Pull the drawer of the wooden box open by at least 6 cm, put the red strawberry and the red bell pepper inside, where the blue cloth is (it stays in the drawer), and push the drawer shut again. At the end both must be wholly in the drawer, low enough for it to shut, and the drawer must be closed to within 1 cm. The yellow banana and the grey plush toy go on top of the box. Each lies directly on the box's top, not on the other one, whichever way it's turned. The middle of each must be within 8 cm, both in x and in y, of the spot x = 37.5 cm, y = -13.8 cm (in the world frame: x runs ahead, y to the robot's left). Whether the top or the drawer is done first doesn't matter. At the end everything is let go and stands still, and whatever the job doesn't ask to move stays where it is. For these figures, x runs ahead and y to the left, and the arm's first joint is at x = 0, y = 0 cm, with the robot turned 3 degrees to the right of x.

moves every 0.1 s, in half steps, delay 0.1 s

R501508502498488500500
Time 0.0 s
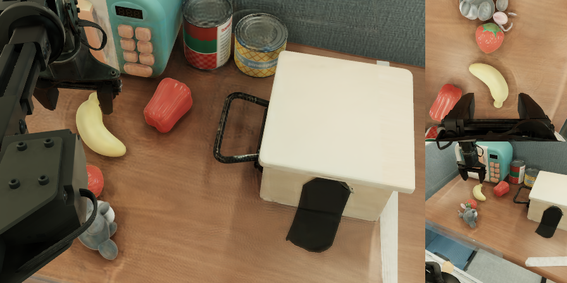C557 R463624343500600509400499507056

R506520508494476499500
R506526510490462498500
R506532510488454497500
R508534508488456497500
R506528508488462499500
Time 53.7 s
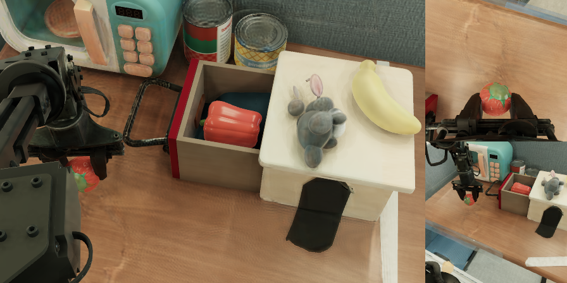C557 R464631326501600497400501497035

R499478504
R499484504
R499488504
R499488504
R500488502
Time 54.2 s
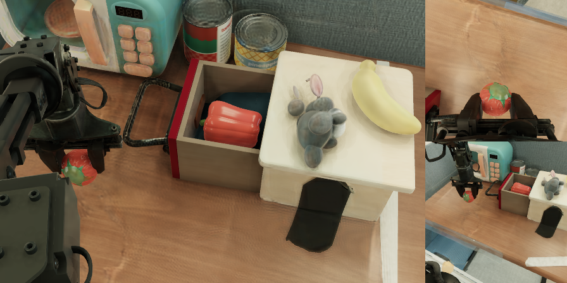C557 R464628326501600498400500497035

R500492502
R500496502
hold
hold
R520480509500502498490
R539462515501506496490
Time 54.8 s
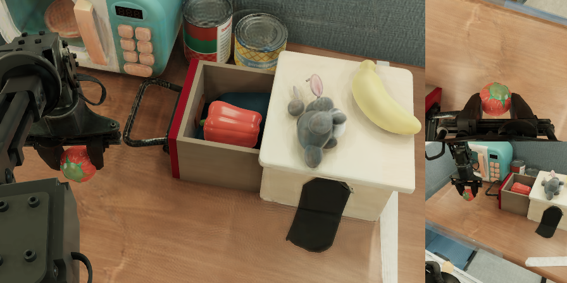C557 R464627327501600498400501497035

R561458527501510494490
R579462533501512494490
R582470538499512494490
R582478536497512493490
R582486536497512493490
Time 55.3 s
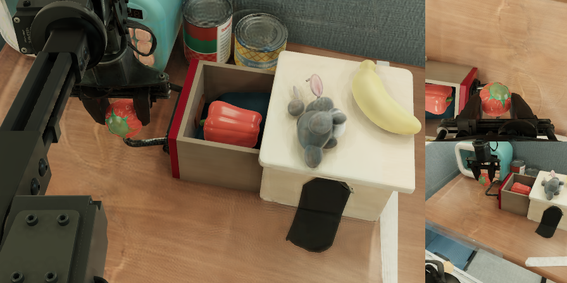C557 R479615334505600501400505506035

R584490536497512493490
R585492539497510493490
R588496537496510493490
R584512536496512493490
R578526535497512495490
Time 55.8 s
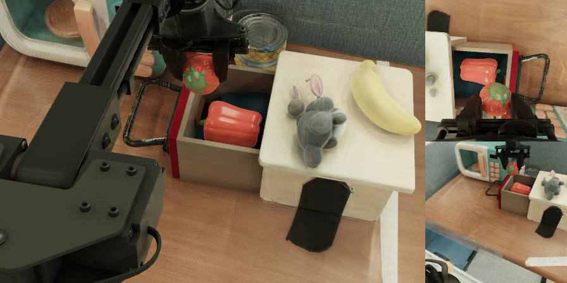C557 R499610344512599501402511515035

R551550520497506497490
R527570506
R510574502
R499570496
R495554495
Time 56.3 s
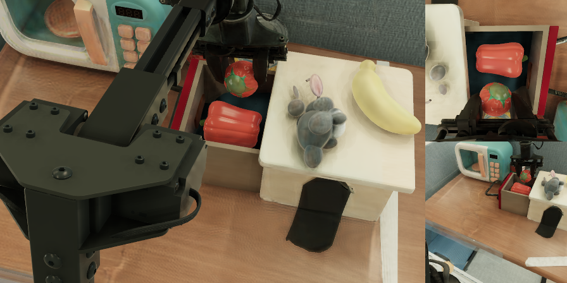C557 R507619348514599501403514519035

R495546497
R497542497
R499540496
R499540496494500501490
R499538496
